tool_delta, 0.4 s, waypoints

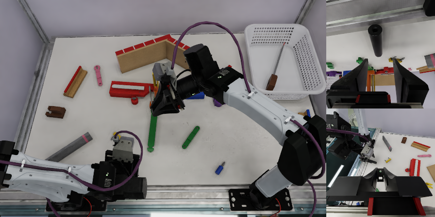R -49 684 388, -92 29 -27, -26 6 96, 20. L -155 876 276, 8 67 74, -99 -5 16, 53. Camera 929, -3 87 50, 100 3 0

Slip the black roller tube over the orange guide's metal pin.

R500500500500500500480 L494500497499497497501
